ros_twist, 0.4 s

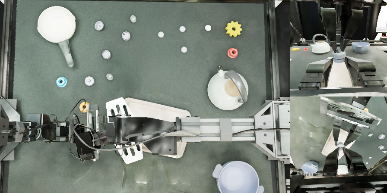R 0 39 125, 0 1 -100, 95 32 0, 8. L 0 43 95, 1 -100 8, -100 -1 0, 24. Camera 7 17 856, 11 -3 -99, 0 -100 3

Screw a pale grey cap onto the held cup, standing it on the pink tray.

right_twist: {linear: {x: -0.001, y: -0.003, z: -0.002}, angular: {x: -0.01, y: 0.00, z: -0.98}}
right_gripper: {position: 0.000}
left_twist: {linear: {x: 0.004, y: -0.001, z: 0.000}, angular: {x: 0.00, y: 0.00, z: 0.00}}
left_gripper: {position: 0.015}
